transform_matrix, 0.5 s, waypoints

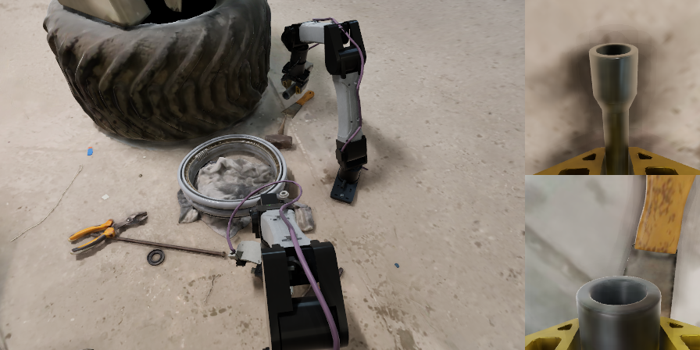R 297 -602 83, 8 -8 -99, -98 16 -10, 34. L 102 113 34, -4 6 -100, 10 -99 -6, 10. Camera 8 420 799, 25 -60 -76, -92 -38 0
right matrix: -0.162 -0.983 0.084 0.297 -0.984 0.155 -0.084 -0.602 0.069 -0.096 -0.993 0.083; gripper: 0.034
left matrix: 0.994 0.099 -0.043 0.102 0.101 -0.993 0.059 0.113 -0.037 -0.063 -0.997 0.034; gripper: 0.010

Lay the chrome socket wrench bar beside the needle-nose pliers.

right matrix: -0.101 -0.989 0.108 0.293 -0.992 0.092 -0.089 -0.514 0.078 -0.116 -0.990 0.122; gripper: 0.000
left matrix: 0.998 0.063 -0.022 0.101 0.064 -0.997 0.037 0.111 -0.020 -0.038 -0.999 0.028; gripper: 0.000
